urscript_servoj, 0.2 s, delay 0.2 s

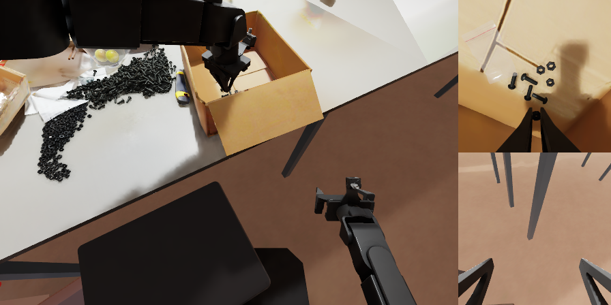R joints 22 9 -4 -95 -2 -1 18, 421 -292 -135, 82 -11 -56, -3 -99 14, 99. L joints 86 -10 -112 65 101 14 -68, 647 35 63, 0 1 -100, -64 -77 0, 9. Torso joints 60. Base. Camera 218 24 455, 50 1 -87, 0 -100 -1
servoj([0.3847, 0.1556, -0.0662, -1.6599, -0.0352, -0.0215, 0.3151]) # right
rq_move(2) # right
servoj([1.4947, -0.1781, -1.9502, 1.1389, 1.7676, 0.2411, -1.1798]) # left
rq_move(233) # left
set_torso([0.060])
set_base([0.000, 0.000, 0.0000])

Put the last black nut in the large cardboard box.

servoj([1.4686, -0.1660, -1.9571, 1.1087, 1.7591, 0.2274, -1.1641]) # left
rq_move(255) # left
set_base([0.000, 0.000, -0.0006])
